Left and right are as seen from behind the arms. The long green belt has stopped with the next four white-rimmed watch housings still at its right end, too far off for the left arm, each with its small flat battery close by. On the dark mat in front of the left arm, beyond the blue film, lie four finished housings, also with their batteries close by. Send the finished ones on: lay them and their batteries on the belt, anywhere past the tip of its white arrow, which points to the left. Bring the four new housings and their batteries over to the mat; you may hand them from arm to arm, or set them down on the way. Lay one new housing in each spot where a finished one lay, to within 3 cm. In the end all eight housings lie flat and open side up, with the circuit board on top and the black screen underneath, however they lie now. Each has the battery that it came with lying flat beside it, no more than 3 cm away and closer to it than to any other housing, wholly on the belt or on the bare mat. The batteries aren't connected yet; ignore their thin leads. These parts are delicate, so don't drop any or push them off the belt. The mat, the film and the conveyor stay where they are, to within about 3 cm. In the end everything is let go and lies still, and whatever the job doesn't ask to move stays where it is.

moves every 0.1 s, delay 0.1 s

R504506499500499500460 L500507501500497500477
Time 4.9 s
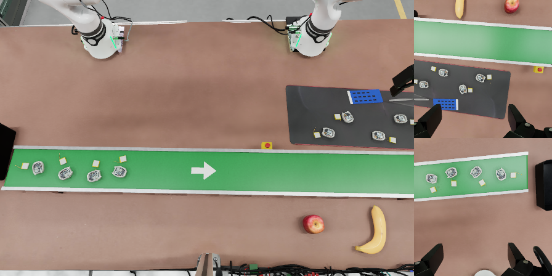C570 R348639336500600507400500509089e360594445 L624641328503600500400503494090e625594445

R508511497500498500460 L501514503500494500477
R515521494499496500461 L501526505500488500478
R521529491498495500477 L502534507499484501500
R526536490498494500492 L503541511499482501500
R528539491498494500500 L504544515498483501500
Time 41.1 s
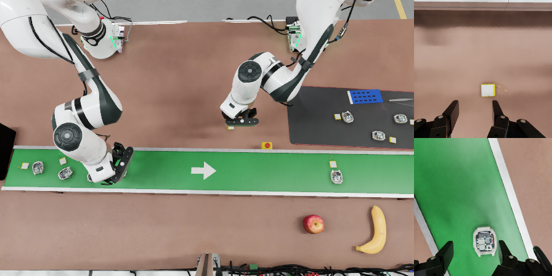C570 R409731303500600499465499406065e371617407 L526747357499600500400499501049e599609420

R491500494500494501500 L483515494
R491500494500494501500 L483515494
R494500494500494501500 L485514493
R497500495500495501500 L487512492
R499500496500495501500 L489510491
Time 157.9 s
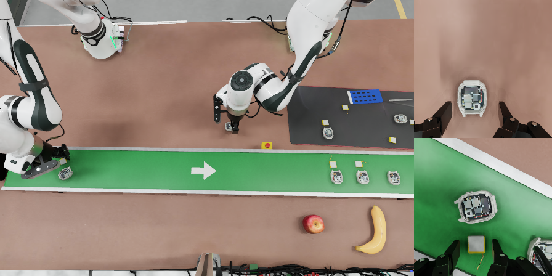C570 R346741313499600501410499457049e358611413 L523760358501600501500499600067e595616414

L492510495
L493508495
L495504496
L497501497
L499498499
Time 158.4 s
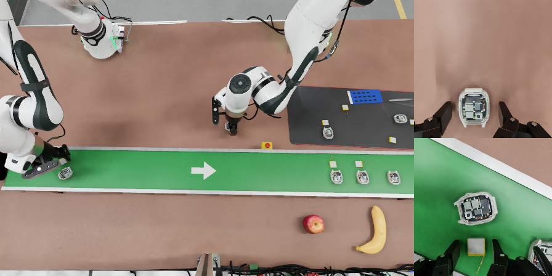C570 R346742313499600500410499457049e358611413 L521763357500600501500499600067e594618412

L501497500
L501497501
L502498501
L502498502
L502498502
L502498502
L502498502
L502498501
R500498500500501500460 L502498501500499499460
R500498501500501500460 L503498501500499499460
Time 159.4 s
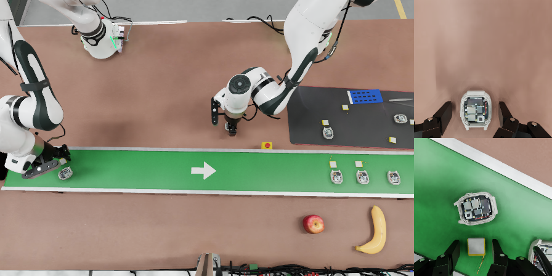C570 R346742313499600499410499457048e358611413 L521763356499600501499499600066e593619411

R500499501500500500460 L503498501500500499460
R500500501501500500468 L502498501500500499460
R500500501501500500476 L502498501500500499460
R500500501501500500476 L501498500500500500460
R500500501501500500476 L501498500500500500460
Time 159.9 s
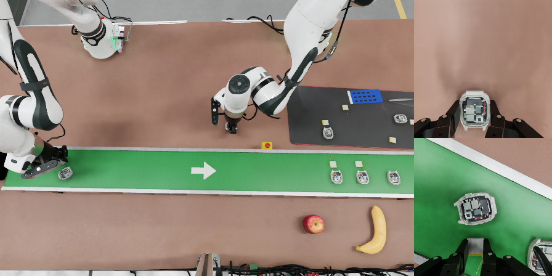C570 R346742313499600499409499458024e358611413 L521763357500600501499499600042e593619411

hold
hold
hold
hold
R499493500 L500493501
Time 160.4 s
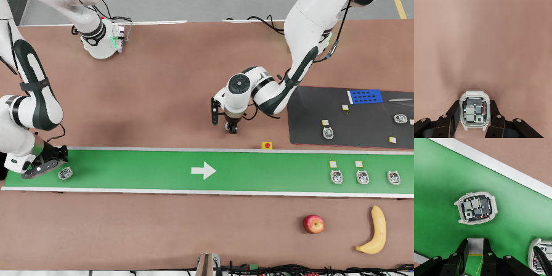C570 R346742313499600500409499458024e358611414 L521763356500600501499499600042e594618412

R499486499 L500486501
R504475500 L504475501500497500490
R509467501500501500490 L507466502501495500490
R523470504499502500490 L517466505501491501490
R535477507499503500490 L526470508502488502490
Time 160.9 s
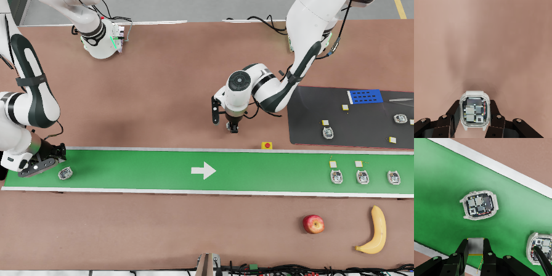C570 R348736314500600500409500459024e359609416 L523756355502600499497501600042e595615414

R538487509 L529478510502488502490
R542495513500503501490 L533485510502488502490
R542499514500503501490 L533489510502488503490
R542500514500503501490 L532491509502488503490
R543500513 L532493508502487503490
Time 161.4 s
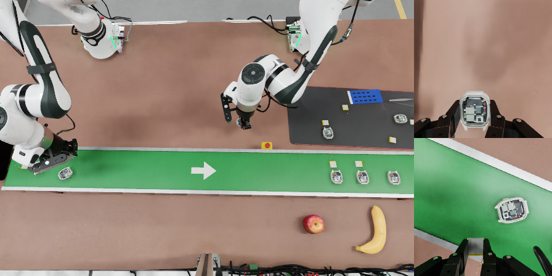C570 R363731317501600500407501463024e363605421 L534749356503600500484501599042e601608421

R543500512499502502490 L532493506501487504490
R542500511499502502490 L531494505501487504490
R542500511498503502490 L532495505500487504490
R541500510498503502490 L533495505500487503490
R540500510497502503490 L531495505500488503490
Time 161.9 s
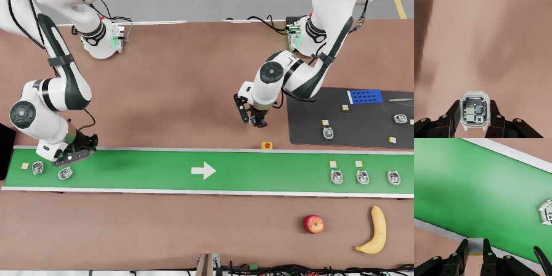C570 R381731322501600502406502466024e367604423 L547747357503600501469500595042e606603425

R540501509497502503490 L531496504500488504490
R541501508497502503490 L531496503499487504490
R541501508497502502490 L532497503499487504490
R541501507497502502490 L533498503499487503490
R541501507496502502490 L533497503499487503490
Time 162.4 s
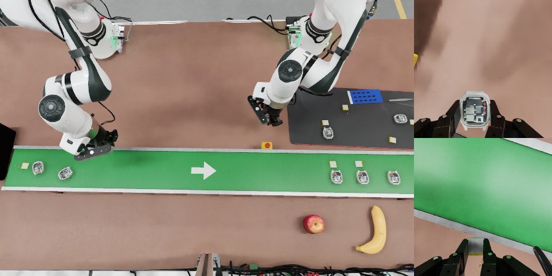C570 R398731327501600503404502470024e371604424 L560747358502600502456500590042e610600430

R540501506496502502490 L531497503499488503490
R542502506496502502490 L531497502499488503490
R542502506497502502490 L532497502499487503490
R542503505497502502490 L531497502499487503490
R543503503497502502490 L532497502499487503490
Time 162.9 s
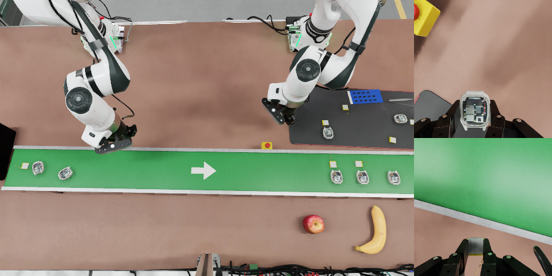C570 R415731332501600503403501474024e375604425 L574747359503600502444500583042e614598433

R545503502497502502490 L532497501498487503490
R545504500497502502490 L532497501498488503490
R546505499497502501490 L532497501498488503490
R547507498497502501490 L532497501498487503490
R546508498498502502490 L532497501498487503490
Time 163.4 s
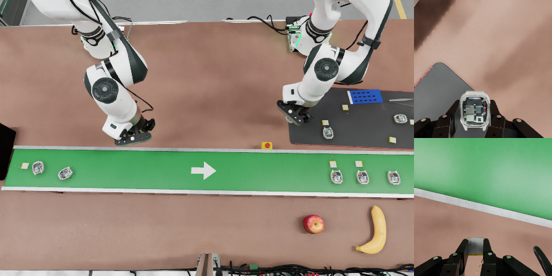C570 R432730338501600502402501478024e380604426 L587747359502600502432500574042e617596437

R548508498498502502490 L532497500498487503490
R549508498498502502490 L533497500498487503490
R548507499498502502490 L532497500498488503490
R548507500499502502490 L533497500498488502490
R548507500 L533497500498487502490
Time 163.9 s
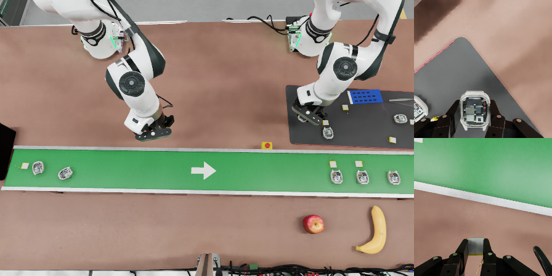C570 R449731341501600501402501482024e385607425 L600747360501600503422499563042e620595439

R547507500499502502490 L532497499498487502490
R548507499498502502490 L533497499498487502490
R549508500498502502490 L533497499497487502490
R548508500498502502490 L533497499497488502490
R549510501499502502490 L533497499497488502490
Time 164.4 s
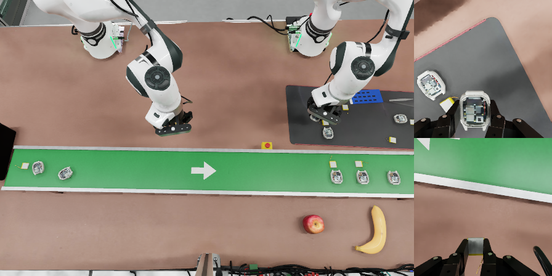C570 R466731346501600501401501486024e392611423 L613747361501600503414500551042e623595441

R550511500499502502490 L534497499497487502490
R549513499499502502490 L533497499498487502490
R549516499498502502490 L533498499498487502490
R549519499498503502490 L534499499498487502490
R548521500498503502490 L533499499497488502490
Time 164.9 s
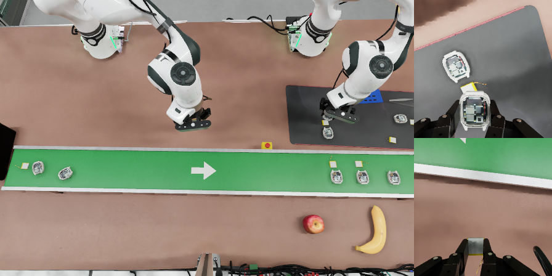C570 R483733350501600502401501489024e400617421 L626747361501600503408500538042e626594442

R548524500498502502490 L534501499497487502490
R548526499498502502490 L534502498497487502490
R547528498498502502490 L533503498498487502490
R546530498498502503490 L534505497498488501490
R545533498497502503490 L534507497498487501490
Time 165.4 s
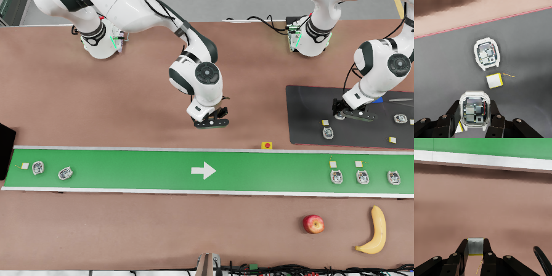C570 R499739354501600503400501493024e409626419 L639747362500600502403500524042e628594442

R544534497497502502490 L534510496498488501490
R541537496497503502490 L535518495498487501490
R535537495497503502490 L533524494498487501490
R529534493496503502490 L530527494499488501490
R520532491496502502490 L521530493499489501490
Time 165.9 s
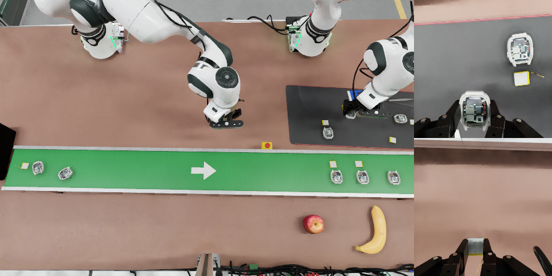C570 R513749357501600504400501497024e418639417 L651749364500600501401500510042e631595440

R513529490496501503490 L514530491499491501490
R508526490496501503490 L509528489499492500490
R505522490496500503490 L507524488499494500490
R506518492496500502490 L506520490499496500490
R506516494495499502490 L505517491499497501490
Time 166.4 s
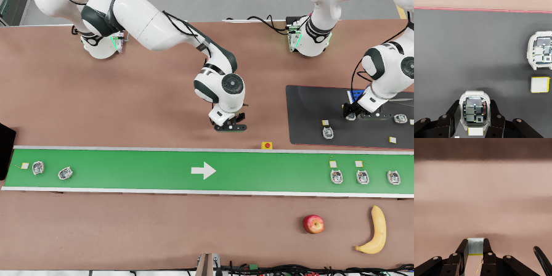C570 R517756357501600504400501500024e421647416 L654757365500600501400500501042e632597433

R508515495495499502490 L505516493
R508514495495499502490 L504514494
R509514495495499502490 L504513495
R509514494495499502490 L504513497
R507513493496499502490 L504512496
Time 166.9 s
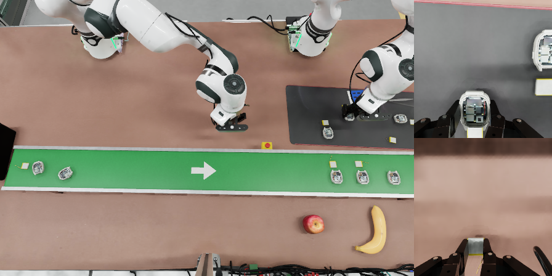C570 R519758358501600504400501500024e423650417 L655759366499600501400499499042e633599431

R505511492496499502490 L504511496
R503510492496500502490 L504509496
R502509493496499502490 L503508495
R502509493496499502490 L503508495
R501509493496499502490 L503508496
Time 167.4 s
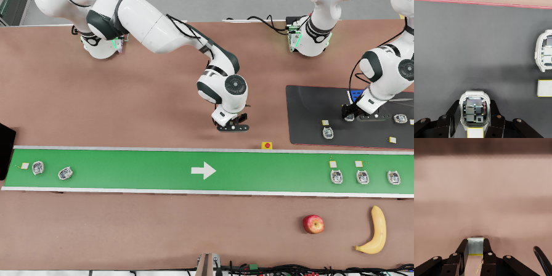C570 R520759358501600504400501500024e423652417 L655760366499600501400499499042e633599430

R502508494496499502490 L502506497
R502506496497500502490 L501504497
R502503498 L500501496
L500499495
L500498496
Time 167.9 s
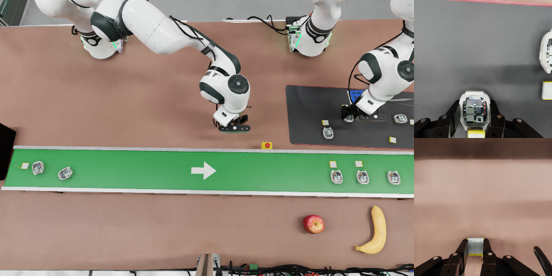C570 R520762357499600500400499499024e425654418 L656762365499600500400499499042e634600428

R498498499 L500498498
R498498500
R498499501
R498499501 L500500502
R498499501 L500500502
R498499501 L500500502
R498499501
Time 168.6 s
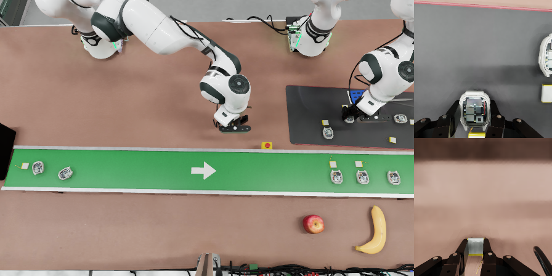C570 R520762356499600500400499500024e425655418 L656762364499600500400499499042e634600427

R498499501
R499499502
R499499502
R499499502
R499499502501500500514 L500499500500500500517
R499499502501500500514 L500499500500500500517
R499499502501500499514 L500499500500500500517
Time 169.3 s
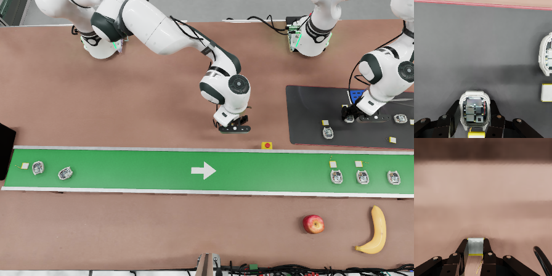C570 R520762356498600500400498500027e425655418 L656762365499600500400499499045e634600427

R500499502501500499508 L500499500500500500510
R500500502
R501500502
R502501501
R502501500
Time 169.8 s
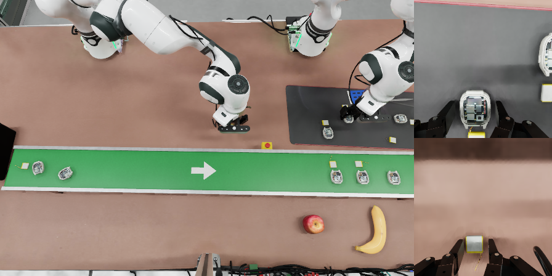C570 R519761357498600500400498500038e425654417 L656762365499600500400499499059e634600427

R502501500
R502501499
R502501499
R502493499 L500492501
R502486500 L500485501
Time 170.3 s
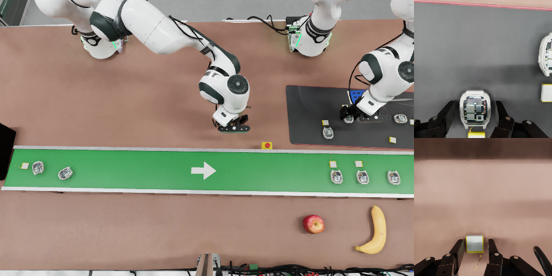C570 R520761357499600500400499500038e424653417 L656762365498600500400498499059e634600428

R501475500 L505475498500501499500
R500467501 L508465495499503499500
R498464502 L520466488499505499491
R496463504 L530471483499507499491
R495472505 L529480485500507498492
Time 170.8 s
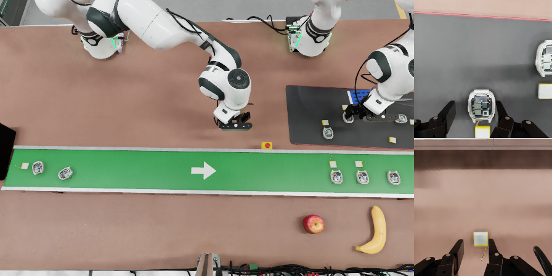C570 R521752355501600499400501500038e424650418 L659755362497600500400497500054e634598432

R495483505 L535489483500507498500
R495494505 L538495481501507498500
R495500505 L534500483501506498500
R496502505 L538505480501506498500
R496501504 L540508477502507498500
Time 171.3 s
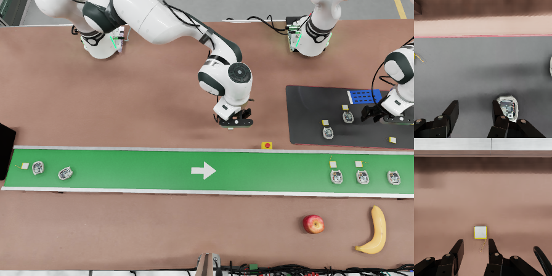C570 R521746356500600499400500500038e423646419 L670749355498600499400498508050e636598432

R497500503 L535509479502506499500
R498499502 L538510477502506499500
R499499501 L540509475501507499500
L535509478501506499500
L534509478501505500500
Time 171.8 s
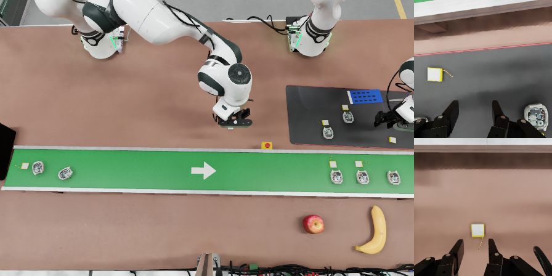C570 R520747357499600501400499500038e422646419 L683749348499600499401499516050e640602426

L530509479501504500500
L527508479501504500500
L524508481501504500500
L516508486
L514508488
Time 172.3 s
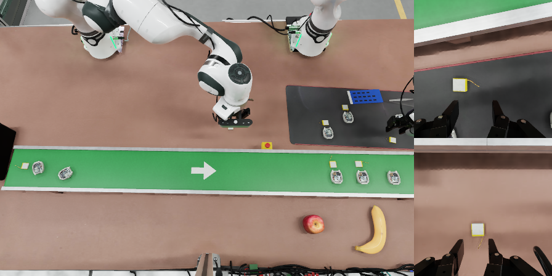C570 R520746357499600501400499500038e422646419 L693749342499600500402499521050e644606421

L512508489
L511508490500501500500
L511508490
L510508491500502501500
L510508491
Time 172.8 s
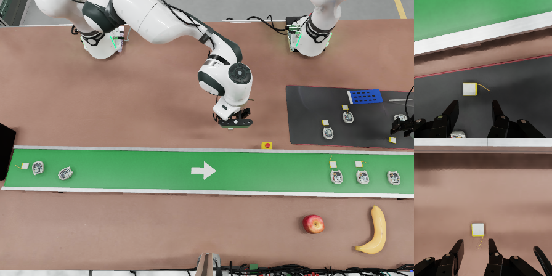C570 R520746357499600501400499500038e422646419 L697749340500600500403500522050e645608419

L510507491
L508507491
L505508493
L502508494
L501508495
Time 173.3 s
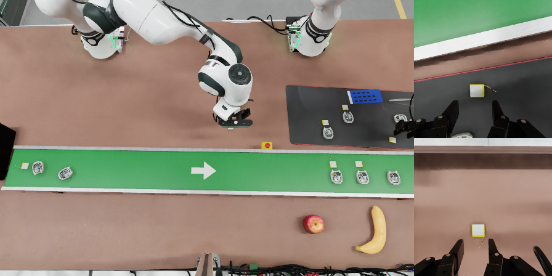C570 R520747356499600501400499500038e423646419 L700749338499600500403499524050e647609417

L500507496
L500507496
L500506496
L501505497
L501503498
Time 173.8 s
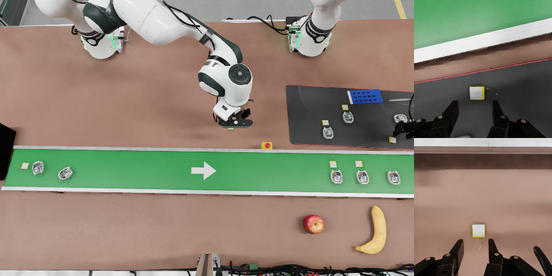C570 R520747356499600501400499500038e423646418 L699750338499600500403499524050e647610416

hold
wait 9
L499505500
L499512500
L499519500
L500523501
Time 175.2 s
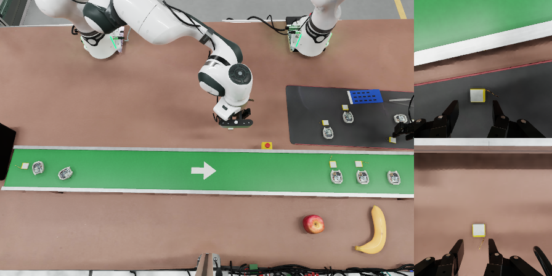C570 R520747357499600501400499500038e423646419 L700752337498600500403498524050e648611415

L501524501
L501522500
L501518500
L502516499
L502513499
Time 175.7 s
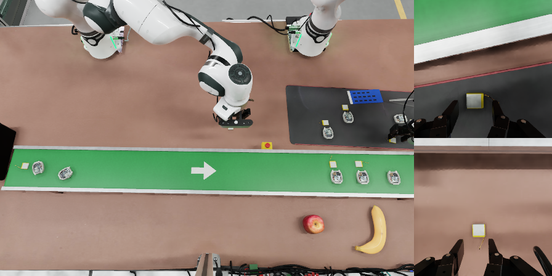C570 R520747356499600501400499500038e423646419 L699758338498600501403498524050e649614413

L502513499
L502513498
L502511498
L502509498
L503507498
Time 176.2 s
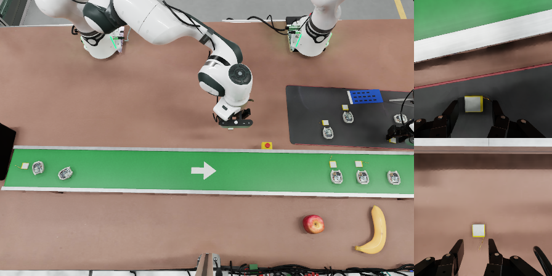C570 R520747356499600501400499500038e423646419 L699761338498600501403498524050e650615412

L503505498
L503504498
L502503498
L501502498
hold
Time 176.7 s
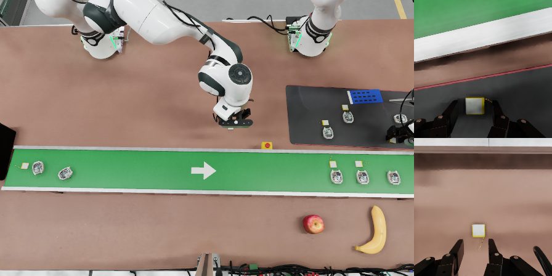C570 R520747356499600501400499500038e423646419 L699762338498600500403498524050e650616411

hold
hold
hold
hold
L500500501500500500460
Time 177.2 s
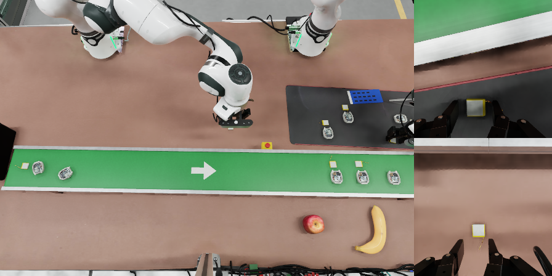C570 R520747356499600501400499500038e423646419 L700762337499600500403499524050e650616411

L500500501500500500460
L500500501500500500460
L500500501500500499470
L500500501500500499474
L499500501500500500474
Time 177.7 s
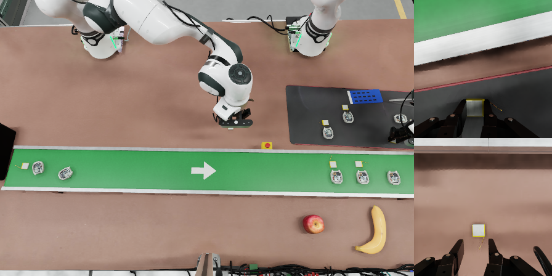C570 R520747356499600501400499500038e423646419 L700762337499600500403499524026e650616411

L499500501501500500474
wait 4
L499492501
L499485501
L499473500501499500490
L498460500500497499490
L494445496500495499490
L490434494501493499490
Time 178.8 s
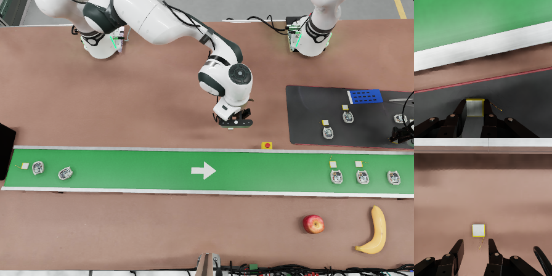C570 R520747356499600501400499500038e423646419 L700758335498600500403498523026e649614412

L483432488501492499490
L478434482502492498490
L475450477502492498490
L474464474502493498490
L478477475502494497490
